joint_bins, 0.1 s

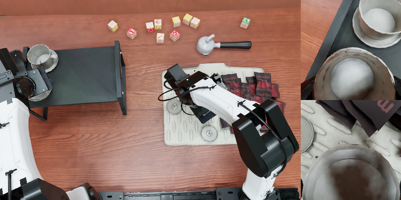R joints 33 112 72 -52 25 93, 326 -132 52, 20 -37 -91, -87 -48 0, 100. L joints 24 84 73 -44 -1 1, 349 406 221, 52 24 -82, 40 -91 -1, 75. Camera 25 36 895, 35 2 -94, -3 -100 -3

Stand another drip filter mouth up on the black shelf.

128 128 128 128 128 128 255 128 128 128 128 129 128 87
